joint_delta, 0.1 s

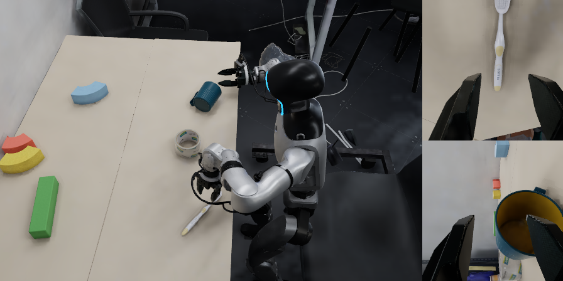R joints -4 -50 -56 52 86 75 38, 246 -383 79, 99 17 -1, -2 1 -100, 45. L joints -107 68 -96 -33 -3 42 -75, 246 146 83, 10 19 -98, -83 56 2, 43. Camera 180 746 1094, 6 -63 -78, -100 -9 0

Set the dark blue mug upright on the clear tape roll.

R501500503501504498500498 L500501500500499500501499
